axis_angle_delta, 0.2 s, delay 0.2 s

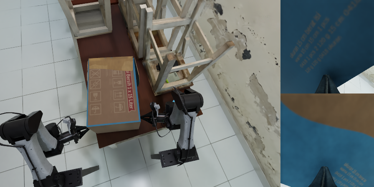R 252 -159 155, 24 94 -23, 72 -33 -62, 0. L 243 171 159, 29 -93 -21, -72 -36 59, 0. Camera 46 -36 1065, 37 -14 -92, -18 -98 7

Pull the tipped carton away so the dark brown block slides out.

right position: 0.0 -0.2 -2.2; rotation: -0.56 -0.82 -0.14 6.0
left position: 0.7 0.8 -2.7; rotation: 0.69 -0.63 0.35 5.8
